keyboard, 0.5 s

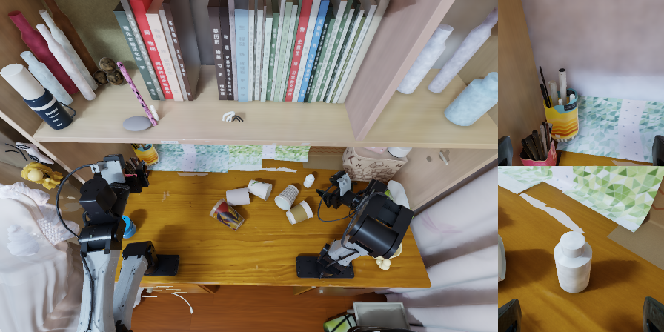R 316 832 443, -56 42 71, 77 -3 63, 77. L -376 612 395, -12 21 97, 99 0 13, 86. Camera 911, 1 84 54, 100 -1 0

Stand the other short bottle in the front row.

R> s1 x1
